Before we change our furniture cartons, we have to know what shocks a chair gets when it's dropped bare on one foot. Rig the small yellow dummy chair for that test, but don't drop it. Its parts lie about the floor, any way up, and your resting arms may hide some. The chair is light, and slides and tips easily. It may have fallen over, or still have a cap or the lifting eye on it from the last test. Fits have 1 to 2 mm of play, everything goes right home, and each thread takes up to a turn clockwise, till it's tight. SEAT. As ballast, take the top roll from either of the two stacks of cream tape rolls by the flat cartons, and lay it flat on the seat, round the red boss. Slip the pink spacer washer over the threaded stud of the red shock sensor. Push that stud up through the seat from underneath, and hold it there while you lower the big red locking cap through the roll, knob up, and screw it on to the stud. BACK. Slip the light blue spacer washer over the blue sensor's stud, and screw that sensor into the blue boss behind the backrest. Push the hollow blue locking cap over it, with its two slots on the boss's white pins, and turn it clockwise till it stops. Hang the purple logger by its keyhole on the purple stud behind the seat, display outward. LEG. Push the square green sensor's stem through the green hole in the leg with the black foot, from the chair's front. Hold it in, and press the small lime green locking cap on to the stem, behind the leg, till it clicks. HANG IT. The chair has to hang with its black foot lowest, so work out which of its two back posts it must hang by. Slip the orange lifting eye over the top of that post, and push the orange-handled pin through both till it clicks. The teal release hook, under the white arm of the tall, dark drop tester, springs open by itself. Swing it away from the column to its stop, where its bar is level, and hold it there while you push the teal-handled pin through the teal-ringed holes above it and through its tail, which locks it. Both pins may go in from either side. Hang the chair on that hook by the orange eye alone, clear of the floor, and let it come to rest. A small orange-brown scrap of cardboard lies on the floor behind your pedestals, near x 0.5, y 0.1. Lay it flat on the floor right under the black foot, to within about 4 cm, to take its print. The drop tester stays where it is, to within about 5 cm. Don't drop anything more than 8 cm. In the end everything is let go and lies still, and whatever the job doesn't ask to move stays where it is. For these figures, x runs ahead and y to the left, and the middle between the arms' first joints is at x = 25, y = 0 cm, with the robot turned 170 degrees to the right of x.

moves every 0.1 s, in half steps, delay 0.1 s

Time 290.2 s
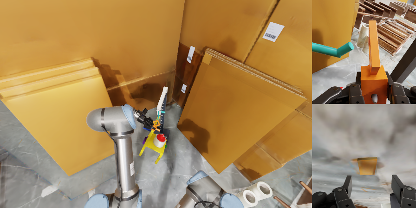C545 R502874203569571517476500597060 L506735415584539463473472408033

L510500528
L509504530
L510508528
L510512528
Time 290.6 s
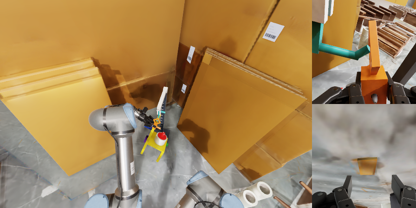C545 R502874203569571517476500597060 L507736421585537463472472408033

L510514528
L510510526
L509506525
L508504523
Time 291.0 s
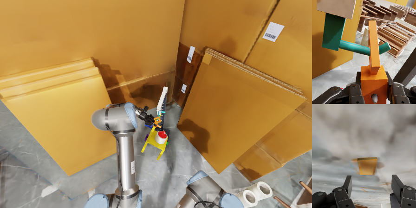C545 R502874203569571517476500597060 L508738426585537463472472408033

L508506523
L504510515
L503514508
L502512501
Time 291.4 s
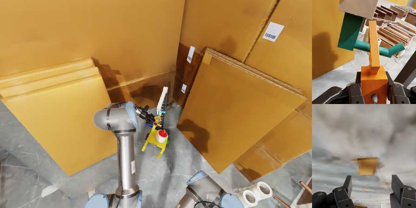C545 R502874203569571517476500597060 L509739429585537463472472408033

L502506501
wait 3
L502500501
L502504501
L500506500
L500506500
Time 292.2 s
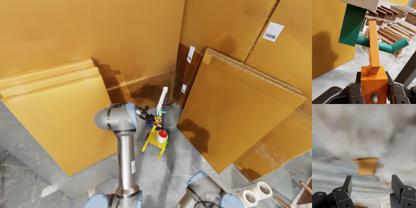C545 R502874203569571517476500597060 L510741429585537463472472408033

hold
L500504500
L500506500
L500506500
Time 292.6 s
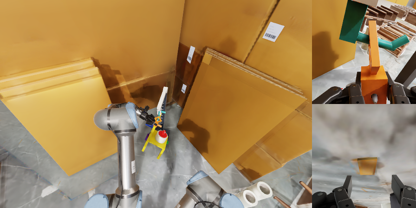C545 R502874203569571517476500597060 L510741429585537463472472408033

L500506500
L498508499
L499510497
L499510497
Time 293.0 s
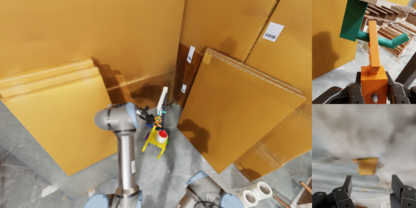C545 R502874203569571517476500597060 L510742430585537463472472408033

L500500500
hold
hold
hold
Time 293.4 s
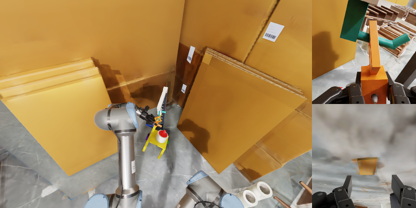C545 R502874203569571517476500597060 L510742430585537463472472408033

hold
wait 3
L500500500503500499535
L500500500503500499535
L500500500500500500535
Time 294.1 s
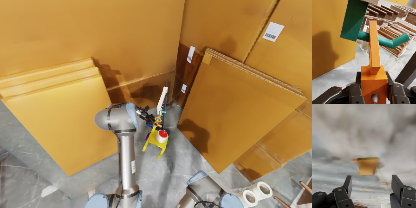C545 R502874203569571517476500597060 L510742430585537463472473408036

L498500499497500501528
L498500499500500500516
hold
hold
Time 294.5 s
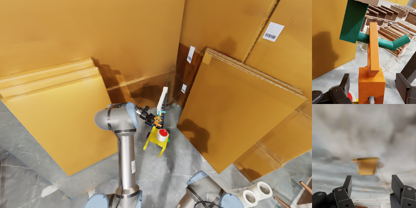C545 R502874203569571517476500597060 L510742430585537463472473408068

hold
hold
hold
hold
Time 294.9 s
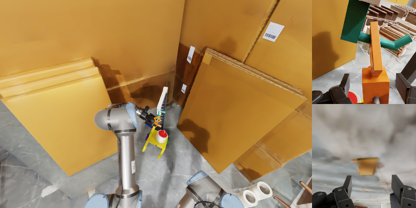C545 R502874203569571517476500597060 L510742430585537463472473408068

hold
hold
hold
hold
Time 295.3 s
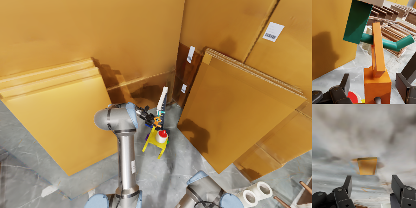C545 R502874203569571517476500597060 L510742430585537463472473408068

hold
hold
hold
hold
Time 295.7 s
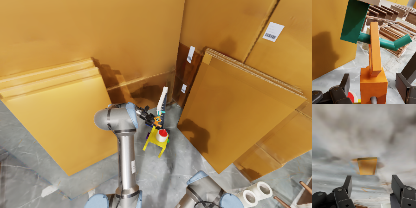C545 R502874203569571517476500597060 L510742430585537463472473408068

hold
hold
hold
hold
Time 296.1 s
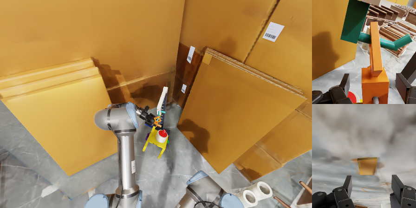C545 R502874203569571517476500597060 L510742430585537463472473408068

hold
hold
hold
hold
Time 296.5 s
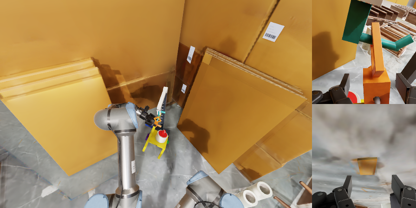C545 R502874203569571517476500597060 L510742430585537463472473408068

hold
hold
hold
hold
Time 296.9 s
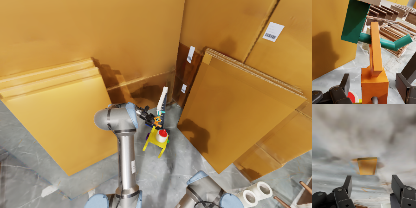C545 R502874203569571517476500597060 L510742430585537463472473408068

hold
hold
hold
hold
